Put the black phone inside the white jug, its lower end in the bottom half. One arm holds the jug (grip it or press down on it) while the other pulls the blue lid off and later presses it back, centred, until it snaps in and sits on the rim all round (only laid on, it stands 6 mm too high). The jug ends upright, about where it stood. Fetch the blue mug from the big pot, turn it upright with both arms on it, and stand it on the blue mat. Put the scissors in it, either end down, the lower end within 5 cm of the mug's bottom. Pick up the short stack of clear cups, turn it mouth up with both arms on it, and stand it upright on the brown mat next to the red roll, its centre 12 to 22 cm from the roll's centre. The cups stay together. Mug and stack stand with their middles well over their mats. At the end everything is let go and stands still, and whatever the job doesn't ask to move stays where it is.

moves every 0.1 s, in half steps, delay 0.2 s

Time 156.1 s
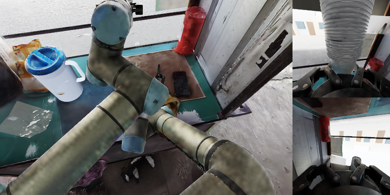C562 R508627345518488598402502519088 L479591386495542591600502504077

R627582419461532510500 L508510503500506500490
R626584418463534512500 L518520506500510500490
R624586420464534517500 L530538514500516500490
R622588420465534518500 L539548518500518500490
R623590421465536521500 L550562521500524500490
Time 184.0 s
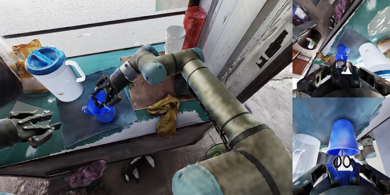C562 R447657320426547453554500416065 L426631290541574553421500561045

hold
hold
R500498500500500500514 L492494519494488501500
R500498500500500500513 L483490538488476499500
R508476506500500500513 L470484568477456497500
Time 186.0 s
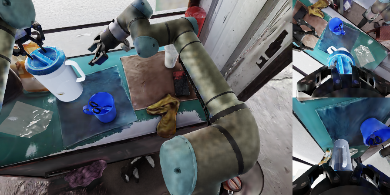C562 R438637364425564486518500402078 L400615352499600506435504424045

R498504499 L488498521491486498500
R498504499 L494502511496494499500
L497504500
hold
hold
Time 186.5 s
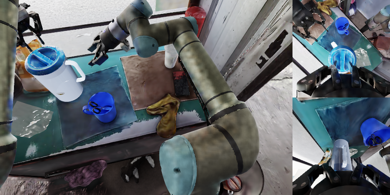C562 R438638364425564486518500402078 L397614357500600500445500417045

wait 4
R497500490500508500472 L496526502
R495502481500514500472 L493550502500498500500
R479512468500522500472 L492580501
R466520466500524500489 L493586499
R446540475500516500500 L496578499
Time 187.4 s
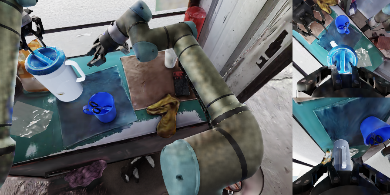C562 R437639362424565491511500401050 L396621357500600500446500416045

R437546486502506501500 L498558499
R441544497 L500528500
R454536497 L501512498
R477520500
R490506500
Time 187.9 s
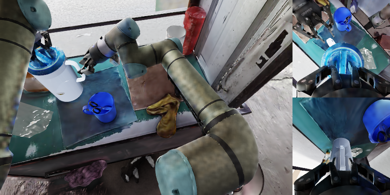C562 R425649358423564497505500400050 L396633357500600500446500416045

hold
hold
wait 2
R502498501500502500460 L502498501500498500460
R502498501500502500460 L502498501500498500460
R502498501500500500460 L500498500500498500460
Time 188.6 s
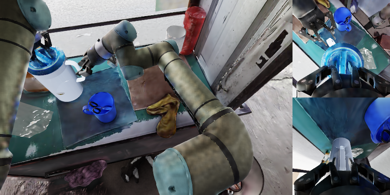C562 R424650358423564497504500400050 L396633357500600500446500416043

R500498500500500500467 L500502500500500500472
R500498500500500500479 L500502500500500500479
R498500499500500500479 L499502502500500500479
R498500499500500500479 L500482500499500502479
L500462500
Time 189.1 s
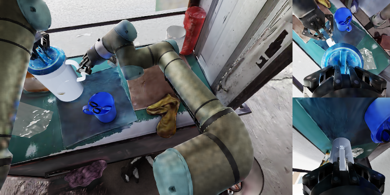C562 R424649358423564497504500400021 L396633357500600500446500416021

L499442502
L499438502
L499446502
L499454502
L500474500
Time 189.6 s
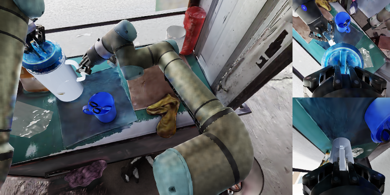C562 R424649358423564497504500400021 L396621357499600500446500416021

L499488502
hold
hold
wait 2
R500500500500500500540 L504502475
R500500500500500500540 L510502449
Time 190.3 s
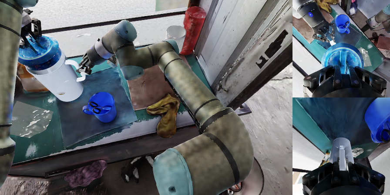C562 R424649358423564497504500400021 L396618357499600500446500416021

R523482500500500500540 L521498402
R543466501500500500540 L527494379
R589454504500510500540 L533496355
R617458506498520499530 L531496354
R645490507497538498518 L531504351
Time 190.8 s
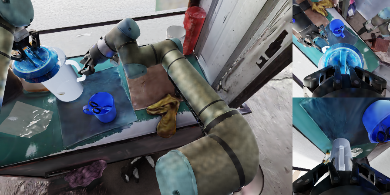C562 R433645358424565499501500400076 L401619334499600499446499416021

R649518508497550498505 L530510353
R652544508497558498500 L522552375
R652542508498560496500 L515586397
R652544508497558495500 L500628442
R653544506497560495500 L495638471
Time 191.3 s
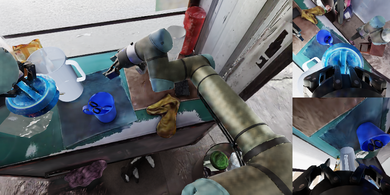C562 R463649359429567523467498406087 L405627307499600500446499416021

R653544506495558496500 L488648496
R652544505497560498500 L487648497
R650544506497558498500 L487648497
R653546506498558496500 L487648497
R653544506497558495500 L490632500
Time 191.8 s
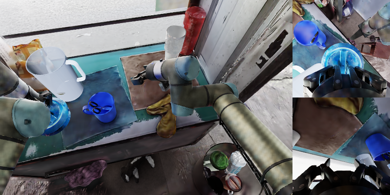C562 R497660360449570550428497431087 L403660303499600500446500416021

R654544504497558495500 L493616499
R652544505495560496500 L497582500
R653546503495558496500 L498562499
R637540504498554496500 L500530500
R624536504498546496500 L500514497
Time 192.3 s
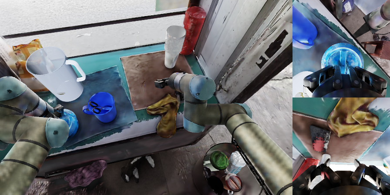C562 R531671361478573564405498470087 L402683303499600500446500416021

R592526503500534497500
R572524503498526499500
R536512500498514499500
R517506501498506499500
hold
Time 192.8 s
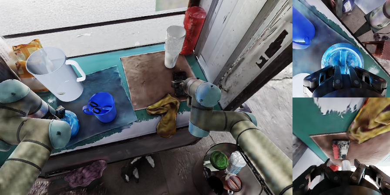C562 R551677362497574567400500496087 L402685303499600500446500416021

hold
hold
hold
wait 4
R497520513 L500500500500500500524
R495542529 L500500500500500500524
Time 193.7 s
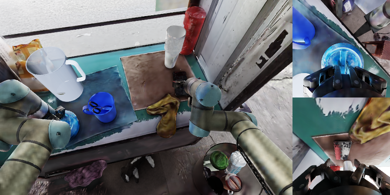C562 R551677362498574567400500496087 L402685303499600500446500416021

R494566536 L500480500500500500524
R495574532 L500462500500500500515
R497566520 L500436503
R497556513 L500428503
R499532504 L500436503
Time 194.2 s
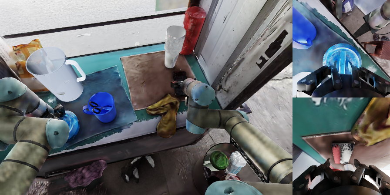C562 R551689368498574567400500496087 L402680303499600500446499416045

R499518502 L502452501
R498504499 L502476501
R498504499 L500488503
hold
hold
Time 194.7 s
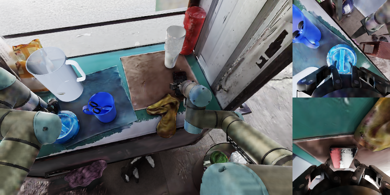C562 R551692369498574567400500496087 L402670303499600500446499416045

R498502499500500500460 L512482507496512492500
R500502500500500500460 L521464512491524485500
R501500498500500500460 L540434521485544473500
R501500498499500502460 L550418524482556465500
R501500498499500502460 L559404529482564458500
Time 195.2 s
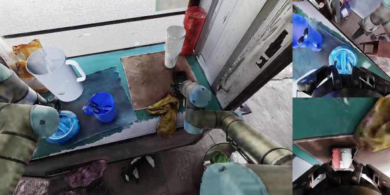C562 R550692369498574567400500496077 L405664305507600495436500423045

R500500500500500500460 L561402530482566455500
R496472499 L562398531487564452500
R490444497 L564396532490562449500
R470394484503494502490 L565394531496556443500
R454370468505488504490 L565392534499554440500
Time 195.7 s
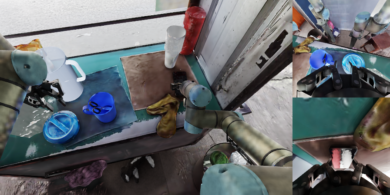C562 R550689368498575566400500496077 L419641311534590473410522462045

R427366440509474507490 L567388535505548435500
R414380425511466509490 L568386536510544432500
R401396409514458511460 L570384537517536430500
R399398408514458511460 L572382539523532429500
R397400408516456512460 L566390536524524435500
